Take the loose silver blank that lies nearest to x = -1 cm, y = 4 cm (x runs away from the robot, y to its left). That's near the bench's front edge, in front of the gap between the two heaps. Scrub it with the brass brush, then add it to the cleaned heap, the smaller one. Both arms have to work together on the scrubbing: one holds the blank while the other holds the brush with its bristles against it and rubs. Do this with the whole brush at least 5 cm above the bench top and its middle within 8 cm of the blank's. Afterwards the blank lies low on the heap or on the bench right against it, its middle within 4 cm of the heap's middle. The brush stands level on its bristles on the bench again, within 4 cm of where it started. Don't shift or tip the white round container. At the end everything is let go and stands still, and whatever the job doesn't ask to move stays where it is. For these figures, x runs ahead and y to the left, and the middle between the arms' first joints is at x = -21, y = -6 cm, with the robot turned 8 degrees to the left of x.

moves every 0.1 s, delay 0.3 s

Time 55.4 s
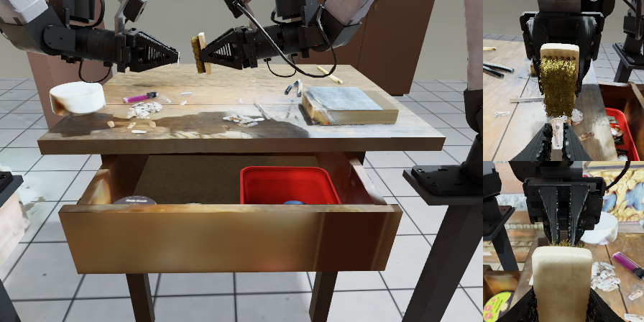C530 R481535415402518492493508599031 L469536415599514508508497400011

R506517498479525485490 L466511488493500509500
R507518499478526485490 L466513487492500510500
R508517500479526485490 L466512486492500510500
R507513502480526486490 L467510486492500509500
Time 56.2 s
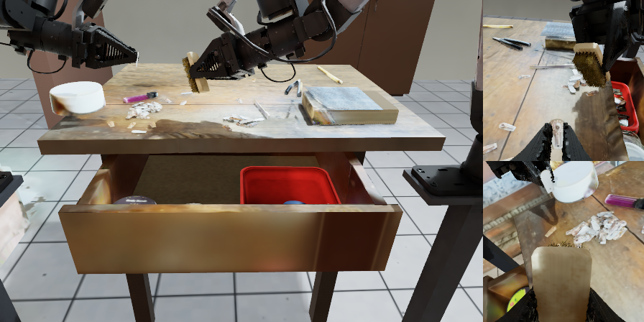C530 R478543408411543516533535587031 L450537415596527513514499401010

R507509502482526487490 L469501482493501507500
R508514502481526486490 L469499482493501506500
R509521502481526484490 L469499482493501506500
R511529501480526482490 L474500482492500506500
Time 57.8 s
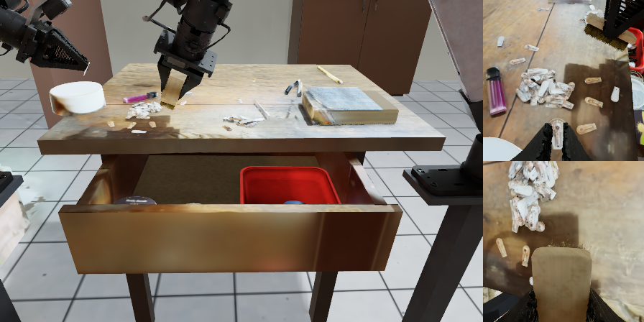C530 R467552406461588526591540502031 L427542414582554517521498402010

R529526489478522479490 L498494488491496508500
R533522490482518481490 L498494488492497506500
R535520492484515482490 L498494488492497506500
R534518493486513483490 L498494487491496506500
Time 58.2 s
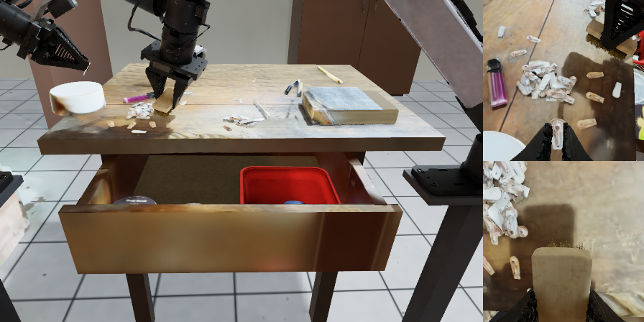C530 R464556406474595518593530479031 L427542414578560518524497403010

R529515494488511485490 L499494487492497505500
R528516494490509486490 L498493487492496506500
R529516494492506487490 L498494488492496507500
R527514495493505488490 L498493488492497507500
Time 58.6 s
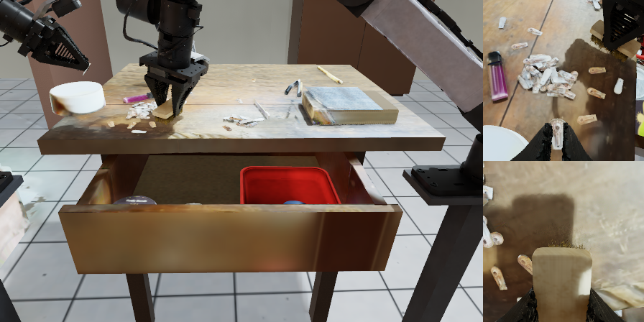C530 R465560405482598511592521466031 L427542414574564518526497404010

R526513496494504489490 L497493488493497506500
R526513496494504489490 L496494488493497504500
R525512497494504490490 L497494487493497503500
R525512497494504490490 L498494487494498502500
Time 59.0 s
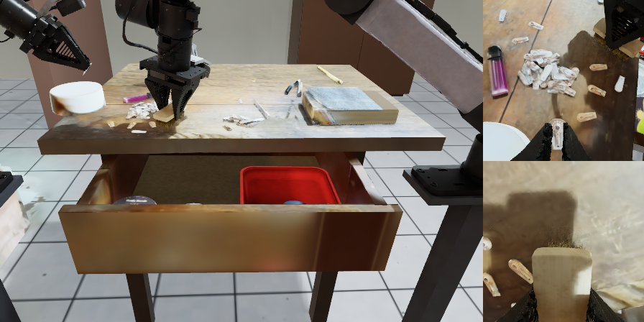C530 R466561404485598508591517462031 L427542414571569518528496404010

R525512497494504490490 L498493487494499501500
R525512497495503490490 L499494488495499501500
R522511496496502491490 L499498489495499501500
R515507495497501493490 L499501490495500501500
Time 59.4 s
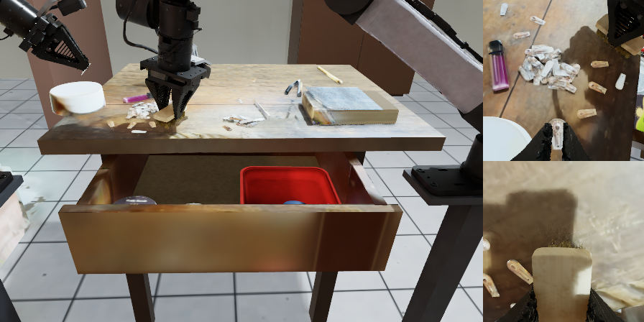C530 R466561404485599508591517462031 L426542414569570518530495405010

R508502496498500496490 L499502493496500500500
R503500497 L500502496
hold
hold
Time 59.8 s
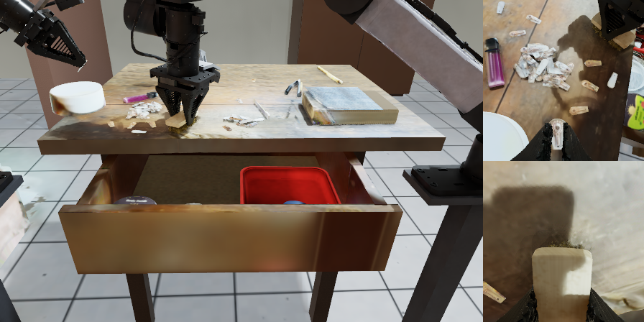C530 R472564404493600504591508458031 L426540412568571517531493405010

hold
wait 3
R498499500
hold
hold
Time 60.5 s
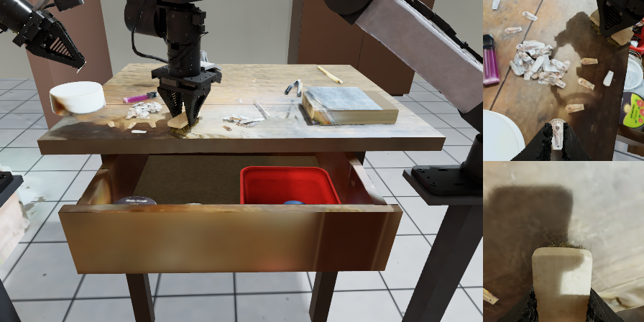C530 R473565404494600503591507458031 L426540411568572516531491405010

hold
hold
hold
hold
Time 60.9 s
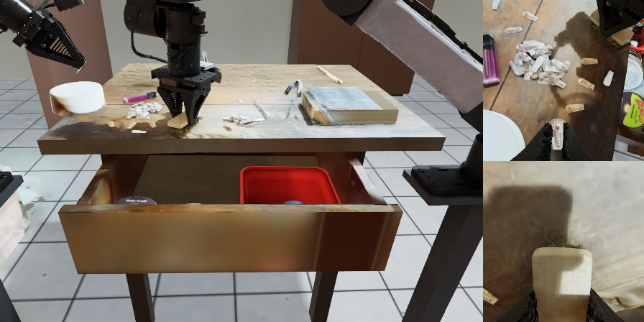C530 R473565404495600503591506458031 L426540411568572516531491405010

hold
R499499501501500501516
R499499501501500501516
R499500501501500501512
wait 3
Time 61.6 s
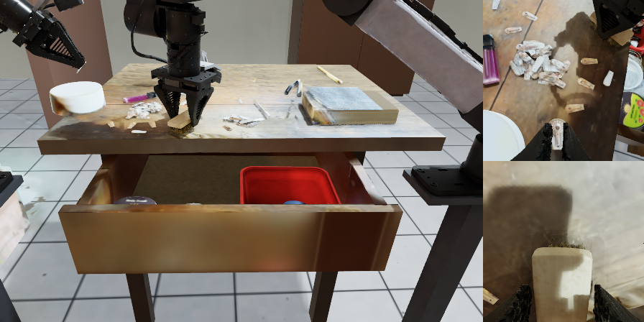C530 R473565404495600503591506458045 L426540411568572516531491405010

R499493500
R498486500501500503500
R498474501502500505500 L500501500499500502500
R498463501502500507500 L500501500498499504500
R498451501503500509500 L506501500497498508500
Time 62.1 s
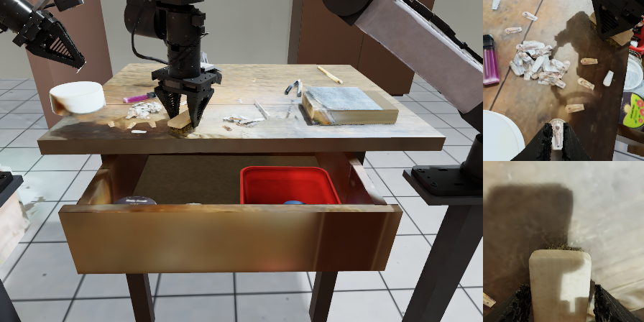C530 R473565404495600503591506458045 L426540411568572516531491405010

R497441500504500511500 L512501502497496512500
R505442498503500509500 L523501504497495514500
R514450497502501505500 L530500510498493515500
R520460496 L531499513499491513500
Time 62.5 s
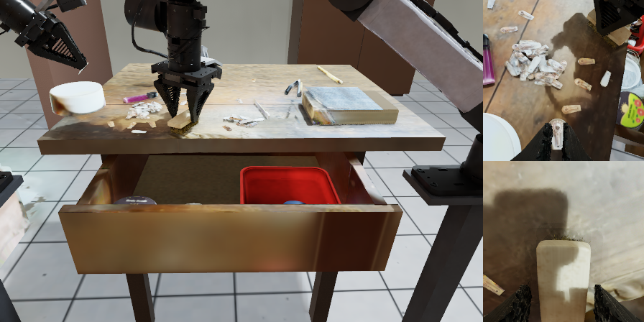C530 R472560404492600504590509458045 L428541410567573513530490405010

R531467494500502500500 L530500518501490512500
R541471493499503499500 L529500520503489512500
R546469493500505500500 L532500521504489512500
R529469499501504503500 L523497521505490509500
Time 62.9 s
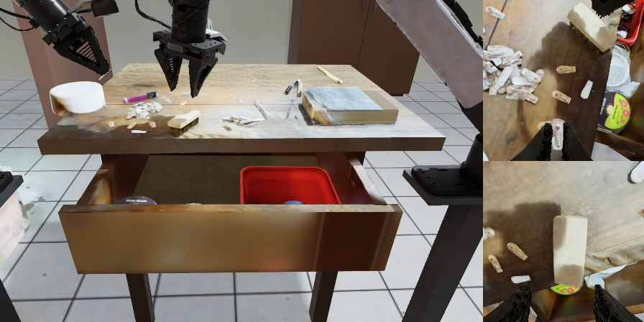C530 R474549403486599506590515459045 L439543406558582506530486406010

R526471501502505505500 L524497522505490508500
R530477500501505505500 L526498522505490508500
R541480497501506503500 L534499521505491509500
R528478500501505504500 L527498517505493507500
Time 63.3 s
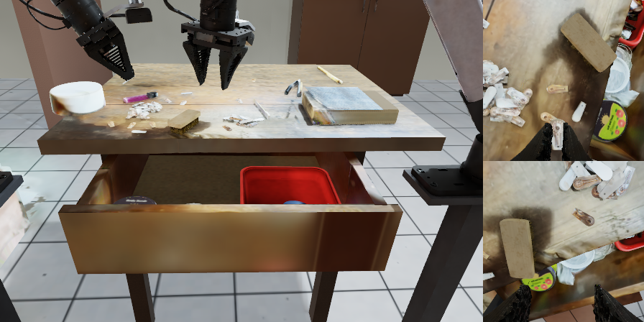C530 R488544400491599505589510457045 L449545407549587505534486407010

R525477500502505506500 L526498518505492507500
R529481499502505505500 L527499518505492508500
R541485496501505503500 L534501517504492510500
R529483500502505504500 L525502512503494509500
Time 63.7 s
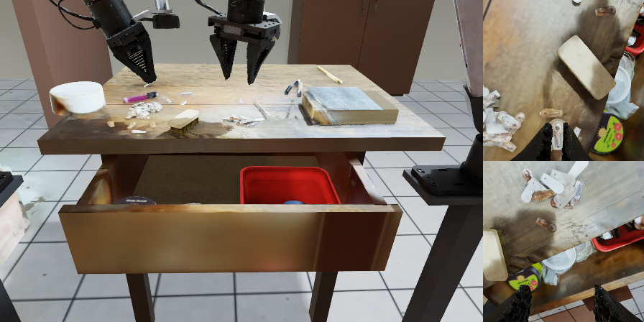C530 R499541398492600505588509453045 L459547408542591505538487408010

R528483500502505504500 L522503511503493509500
R531485498501505503500 L521504511502492510500
R541488496501505502500 L529506511502492512500
R531487498501504503500 L522505508502494510500
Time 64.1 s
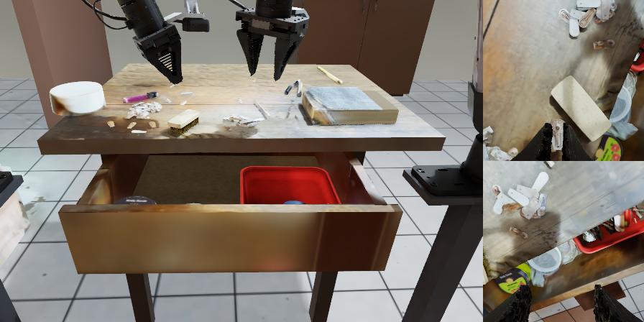C530 R510539397492600505586509451045 L470548410537593506540490409010

R532487497501504503500 L520506507502494510500
R535489495501503502500 L518507508502493512500
R544492493500504501500 L527509510502493512500
R534490495 L520509507502495511500
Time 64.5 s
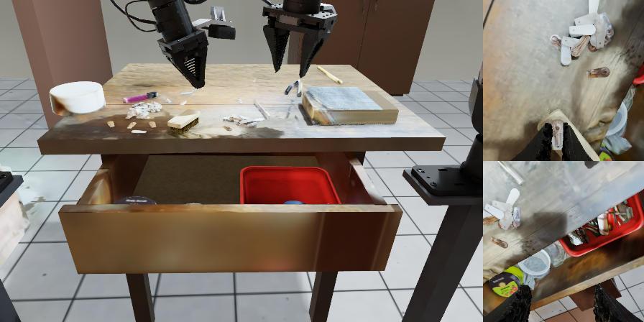C530 R521537395492600505584509447045 L481550411531595505543491410010

R532491495500502501500 L517512504501495512500
R532494493499501499500 L515513505501494513500
R535496492499501498500 L519513508502494512500
R531494492499501498500 L513514504502495512500
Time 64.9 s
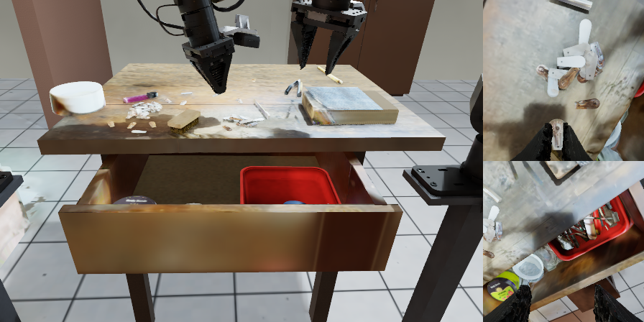C530 R531536394491599506581511443045 L490553412526596505546492411010

R524494492 L506514502502496511500
R520496493498501498500 L502511504502496510500
R518497494498501497500 L501510505503496509500
R517497494498501498500 L500510505503497508500
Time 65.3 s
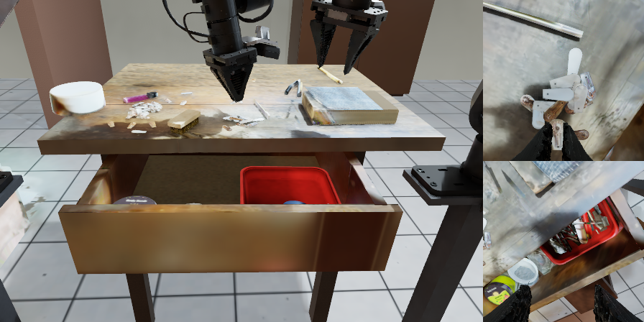C530 R539535394491599507579511440045 L499558413519598502549493413010

R515496494 L498510504503497508500
R514496493499501498500 L498508504504498508500
R512496494 L498509505504498507500
R511497494499501498500 L497510504504498506500
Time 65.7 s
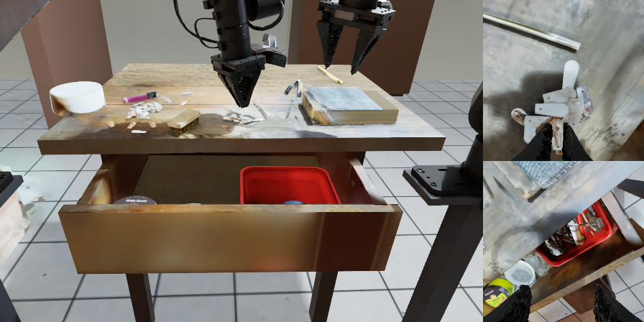C530 R541535394492600506579510439045 L502560413516599501551493414010

R510497494 L496510504504498506500
R510497494 L496507505504499505500
R510496494 L496506505505499505500
R508497495 L496505505505499505500
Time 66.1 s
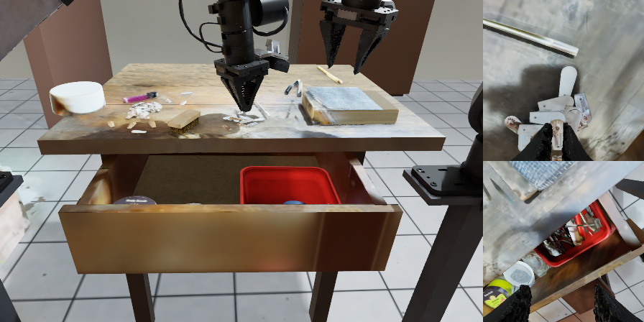C530 R542535393493600506578510439045 L503563413513599501551494414010

R506498497 L496505505505499505500
R503500499 L496505505505499504500
L496504505504499504500
L497502504503499503500
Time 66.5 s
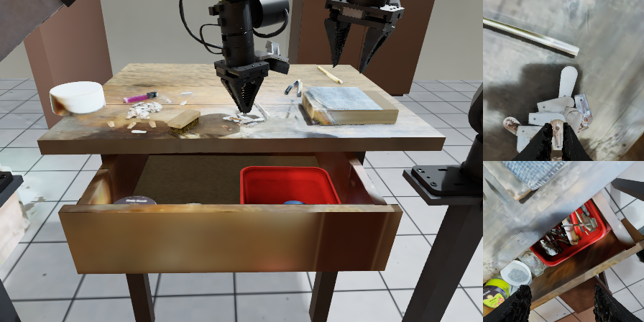C530 R544534392493600506578509439045 L503563412513599501552494415010

L498502503
hold
L499498500
L500497500
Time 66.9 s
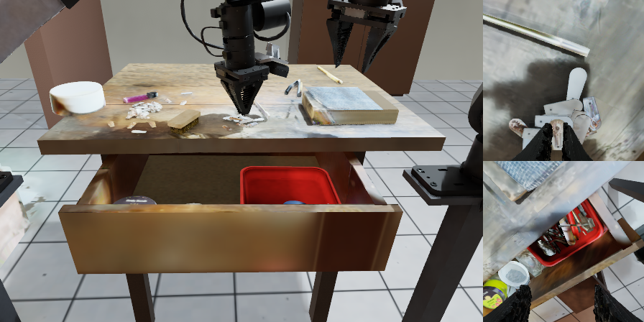C530 R545534392494600505578508438045 L502564413510599504552498415010

L500497499
L501497499
L501498500
L501498500
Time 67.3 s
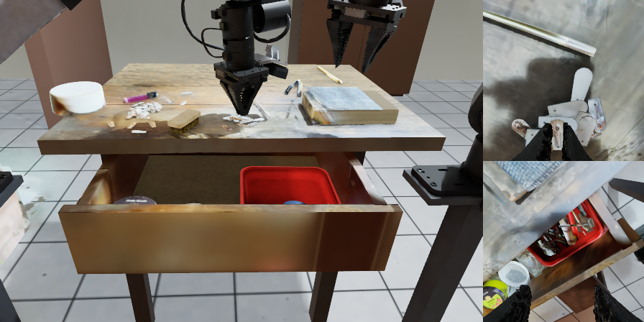C530 R545534392494600505578508438045 L501565414508600505553500415010

hold
hold
hold
L502502501
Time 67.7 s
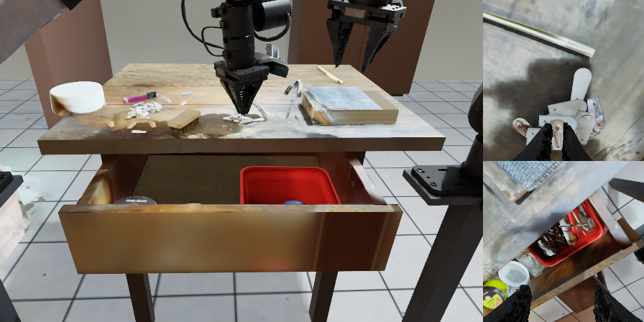C530 R545534392494600505578508438045 L502564414508599505553500415010

L504503502
L505504502
L503507501
L500509500
L499509499
L500509499
L500509500
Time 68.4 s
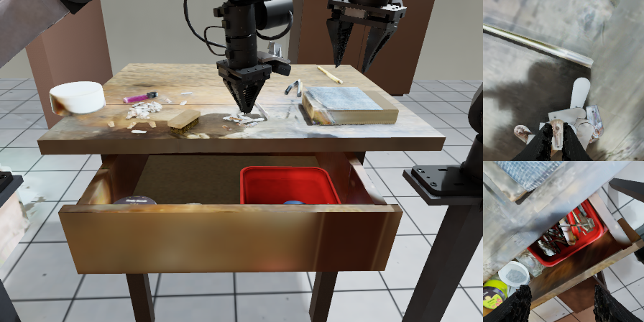C530 R545534392494600505578508438045 L503564415509599506553500415010

L500510499
L500512499
L500513499
L500514499
L500515500
L501514500
L501513500
L501512500
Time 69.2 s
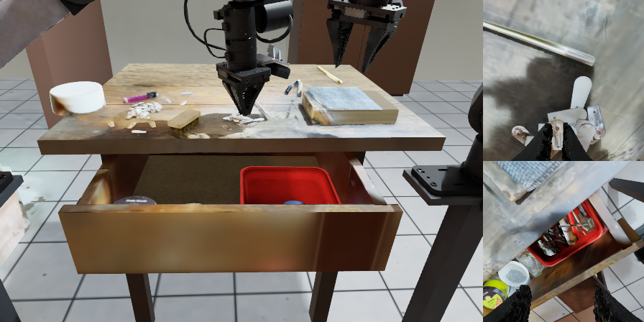C530 R545534392494600505578508438046 L502565415508600505553500415010

L501512500
L501512500
L501510500
L500500500
L500500500
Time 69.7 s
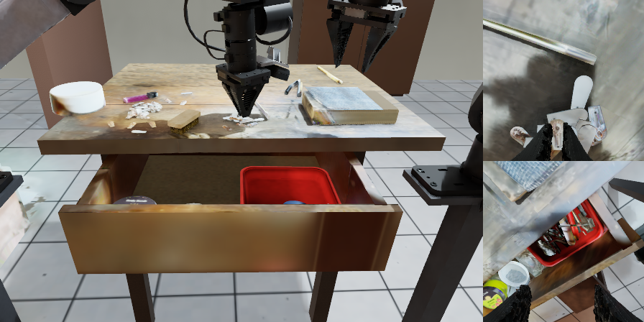C530 R545534392494600505578508438046 L502566414508600505553500415010

L500499500
L500498500
L500497500
L500496501
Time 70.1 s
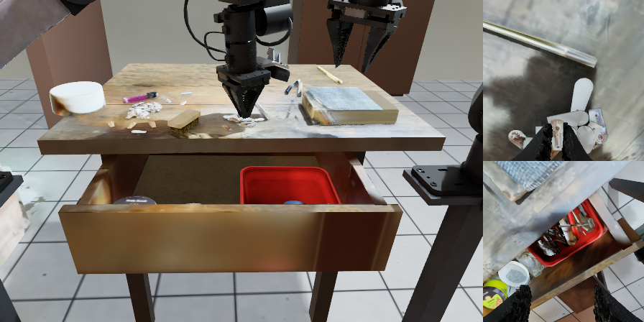C530 R545534392494600505578508438046 L502567415508600505553500415011

L501496501
L501496501501500499514
L501496501501500499511
L501496501500500500506
L500496500
L501496501
L500496500
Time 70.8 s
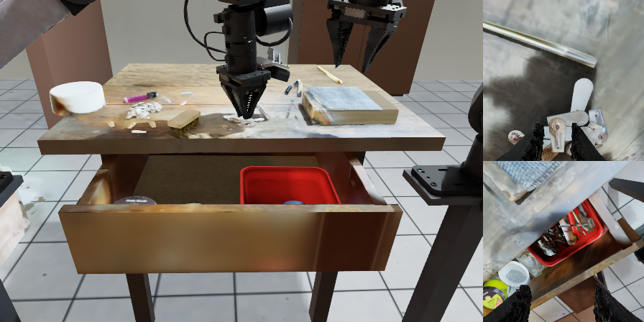C530 R545534392494600505578508438046 L502567415508600505553500415022

L499490500501500499500
L499483500
L499472500502500497500
L499461500503500495500
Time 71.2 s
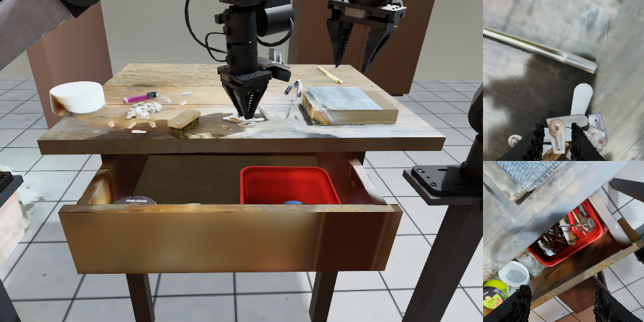C530 R545534392494600505578508438046 L503567415509599505553500415021

L500449500504500493500
L501438501506500490500
L496431498505500491500
L490431494504500494500
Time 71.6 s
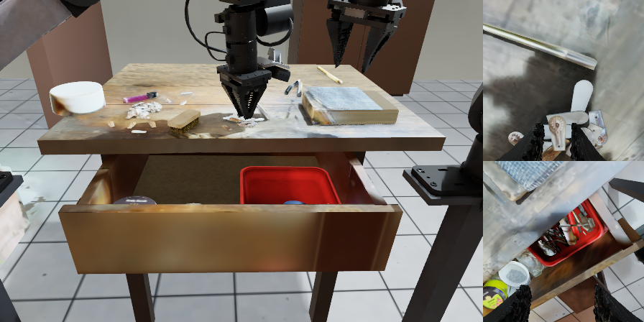C530 R545534392494600505578508438046 L503566415508600505553500415021

L477442486
L468451481500500500500
L465457478
L465460478500500499500
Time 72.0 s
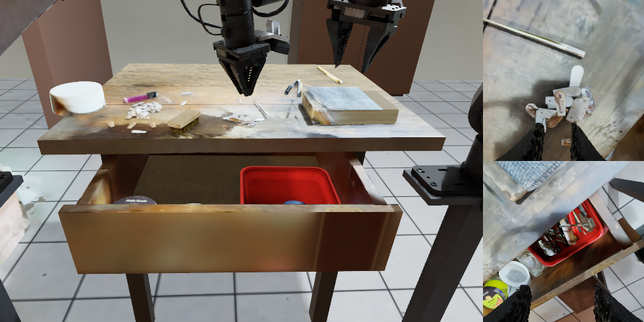C530 R545534392494600505578508438046 L502554415514599508553500415021

L462467477500500500500
L463471478
L467473480501500499500
L472475483
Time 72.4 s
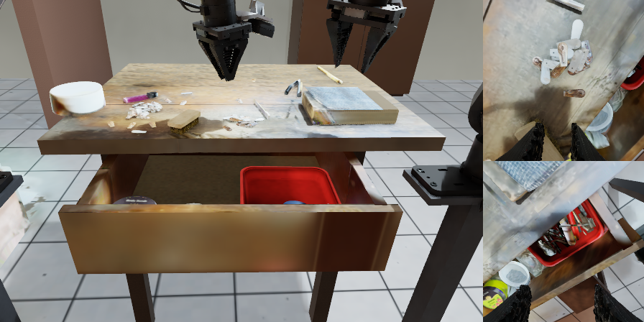C530 R545534392494600505578508438046 L492545408511599507553500415021

L477477486502500497500
L481480488502500497500
L485481490502500497500
L487482492502500497500
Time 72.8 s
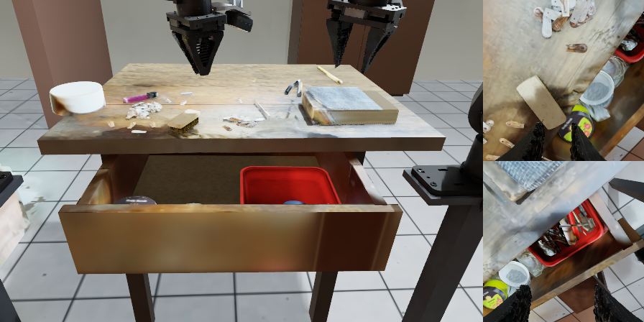C530 R545534392494600505578508438046 L482541402508600505553500415021

L490484493502500497500
L490484493502500497500
L490484493502500497500
L489484493501500497500
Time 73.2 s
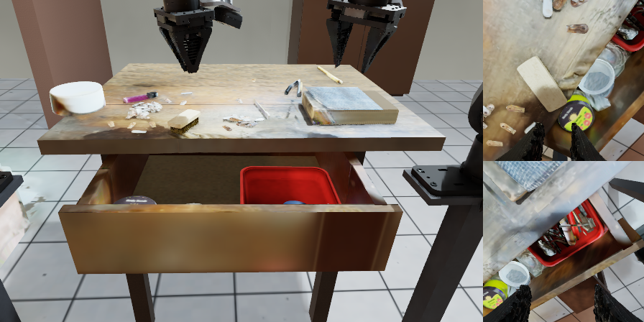C530 R545534392494600505578508438046 L477539399507600504553500415021

L488483492501500497500
L489483493501500497500
L490485494
L492486495
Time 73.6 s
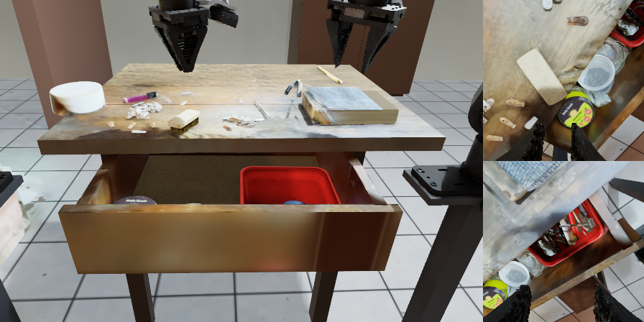C530 R545534392494600505578508438046 L476539398507600504553500415021

L492487496
L492487496
L492487496
L494488497
